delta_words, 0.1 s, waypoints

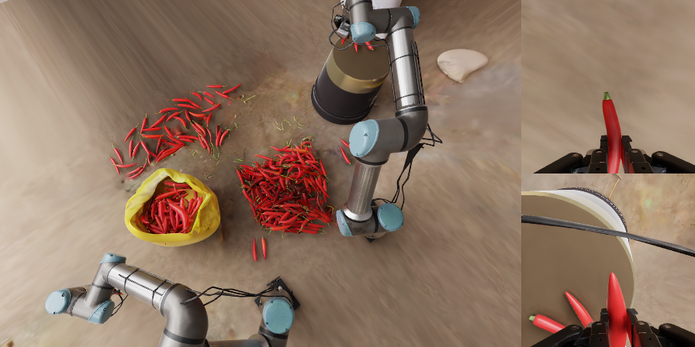R 377 913 940, 16 93 32, -87 -2 50, 22. L -660 1257 -133, 0 100 0, -41 0 -91, 16. Camera 1328, 0 95 31, 100 0 0

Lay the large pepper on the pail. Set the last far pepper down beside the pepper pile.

R right 10 down 2 away 17 cw 1 tipleft 1 open 1 L right 0 tipaway 0 open 1
